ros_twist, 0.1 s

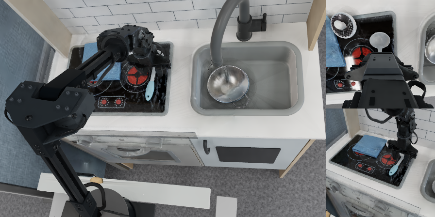R 337 -37 90, 2 1 -100, -8 -100 -1, 28. Camera 12 -250 757, 32 24 -92, 12 -97 -21

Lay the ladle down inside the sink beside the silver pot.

twist: {linear: {x: -0.012, y: 0.003, z: -0.020}, angular: {x: -0.02, y: -0.05, z: -0.09}}
gripper: {position: 0.000}
